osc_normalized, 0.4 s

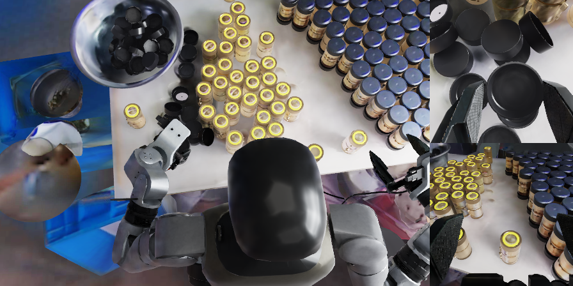R 163 -280 194, 90 35 -26, 36 -93 -2, 82. L 237 153 53, 48 -39 -79, -69 -72 -6, 46. Camera -40 78 949, 29 -1 -96, -5 -100 -1

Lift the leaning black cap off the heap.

[0.000, 0.000, 0.000, 0.000, 0.000, 0.000, -1.00, 0.019, 0.343, 0.144, -0.124, -0.061, -0.024, 0.19]
